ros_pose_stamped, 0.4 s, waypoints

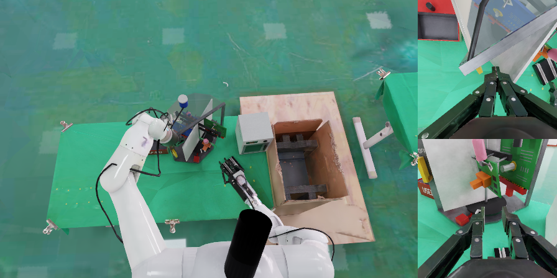R 468 -16 141, 84 51 -18, 52 -85 0, 27. L 524 207 261, 20 -11 -97, 10 -99 14, 0. Camera 53 59 1468, 38 0 -93, -2 -100 -1
right_pose: {position: {x: 0.4682, y: -0.0158, z: 0.1411}, orientation: {x: -0.739, y: -0.207, z: -0.617, w: 0.174}}
right_gripper: {position: 0.0272}
left_pose: {position: {x: 0.5238, y: 0.2067, z: 0.2613}, orientation: {x: 0.992, y: 0.055, z: 0.098, w: 0.063}}
left_gripper: {position: 0.0000}

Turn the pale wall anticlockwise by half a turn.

right_pose: {position: {x: 0.4674, y: -0.0165, z: 0.1407}, orientation: {x: -0.739, y: -0.208, z: -0.616, w: 0.174}}
right_gripper: {position: 0.0278}
left_pose: {position: {x: 0.5357, y: 0.2024, z: 0.2673}, orientation: {x: 0.988, y: 0.089, z: 0.101, w: 0.073}}
